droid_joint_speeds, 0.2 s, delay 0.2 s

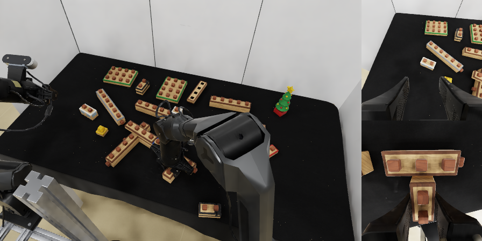R joints 53 113 -61 -2 44 70, 209 -48 40, -1 0 -100, -29 -96 0, 31. L joints 12 45 -31 -4 36 5, 232 352 225, 66 12 -74, 18 -98 0, 48. Camera -133 -193 736, 60 20 -77, 32 -95 0

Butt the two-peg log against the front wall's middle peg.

[-0.03, 0.07, 0.00, -0.02, -0.08, -0.02, 1.00, 0.00, 0.00, 0.00, 0.00, 0.00, 0.00, 0.52]
